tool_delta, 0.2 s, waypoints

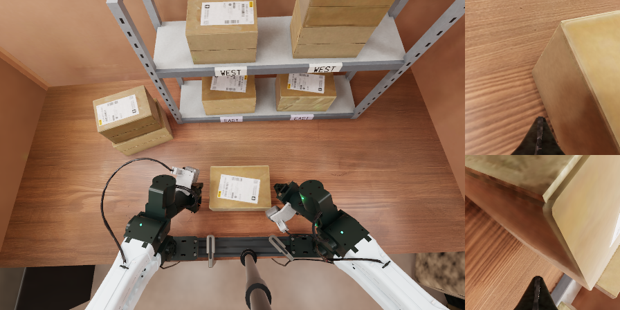R 119 702 133, -49 67 56, -59 -73 35, 0. L -133 706 139, 45 71 54, 88 -26 -39, 0. Camera 786, -4 94 33, 100 4 0

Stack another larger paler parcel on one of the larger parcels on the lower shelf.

R506496508497501487500 L489514503492499503500
